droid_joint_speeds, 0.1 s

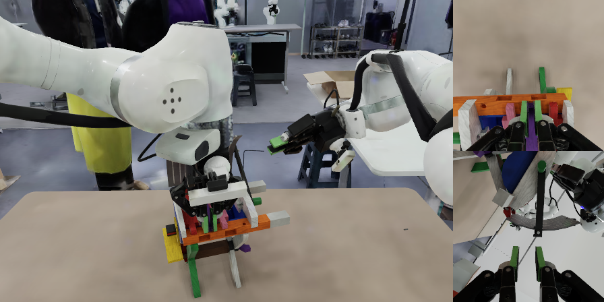R joints 10 45 -14 -67 80 67 122, 623 -114 234, -45 88 -17, -53 -11 84, 25. L joints -17 -1 -27 -115 0 116 120, 403 24 181, 0 0 -100, -31 95 0, 10. Camera -90 -28 567, 90 3 -44, 3 -100 -2

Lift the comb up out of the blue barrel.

[-0.07, 0.10, 0.01, 0.15, 0.02, -0.06, 0.05, 0.72, 0.00, 0.00, 0.00, 0.00, 0.00, 0.00, 0.00, 1.00]
